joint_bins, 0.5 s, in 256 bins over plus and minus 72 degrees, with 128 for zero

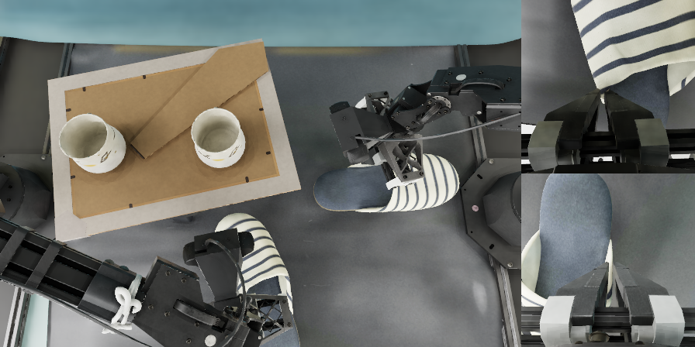R joints -22 -9 43 14 46 -47, 80 -175 86, -9 23 -97, 96 28 -3, 2. L joints -24 26 -6 2 71 -126, -182 39 88, 3 1 -100, 21 -98 0, 1. Camera -128 -2 681, 29 2 -96, 1 -100 -1

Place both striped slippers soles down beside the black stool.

142 132 121 115 128 176 0 124 119 141 127 123 157 0
